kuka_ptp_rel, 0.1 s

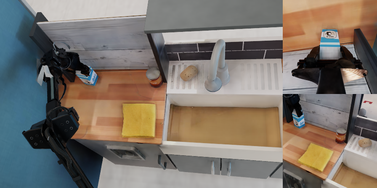R joints 26 39 -23 -10 62 41, 428 188 82, 27 -5 -96, 18 98 0, 39. Camera 9 -246 797, 41 27 -87, 11 -96 -24

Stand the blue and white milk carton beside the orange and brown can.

PTP_REL {A1 -0.53, A2 -1.07, A3 0.59, A4 0.19, A5 0.87, A6 -0.64}
GRIP(23.6)
